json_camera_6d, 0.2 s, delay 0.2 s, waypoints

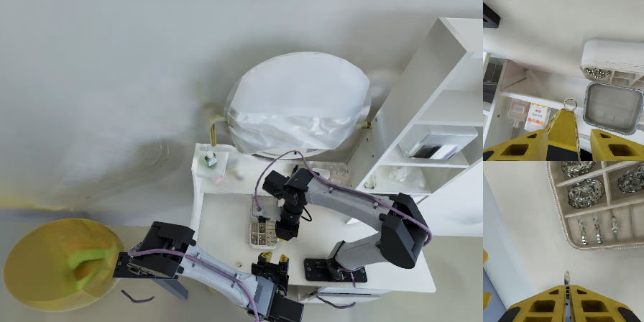R 131 239 813, -15 79 59, 28 -54 79, 2. L 105 291 768, 34 -33 88, -94 -10 32, 30. Camera 896, 3 -57 -82
{"right": {"position": [0.131, 0.239, 0.813], "rotation": [-0.949, -0.282, 0.141, 0.278, -0.543, 0.793], "gripper": 0.002}, "left": {"position": [0.105, 0.291, 0.768], "rotation": [0.018, 0.938, 0.345, -0.940, -0.101, 0.324], "gripper": 0.030}}

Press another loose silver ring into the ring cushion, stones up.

{"right": {"position": [0.117, 0.202, 0.842], "rotation": [-0.989, -0.143, -0.032, 0.100, -0.822, 0.561], "gripper": 0.001}, "left": {"position": [0.103, 0.288, 0.755], "rotation": [0.380, 0.904, 0.194, -0.857, 0.265, 0.441], "gripper": 0.032}}
